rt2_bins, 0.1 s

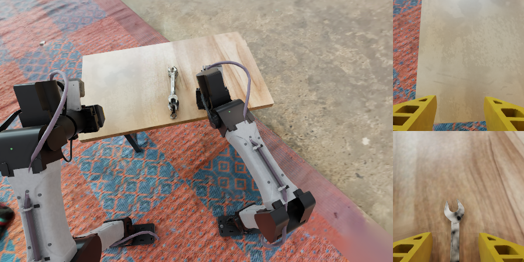R 395 -123 308, 79 -1 -62, -2 -100 0, 39. L 299 233 384, 70 3 -71, 4 -100 0, 40. Camera -39 -49 876, 46 -2 -89, -9 -100 -2

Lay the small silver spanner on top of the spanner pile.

0 128 128 127 128 129 128 147 128 128 128 128 128 128 147
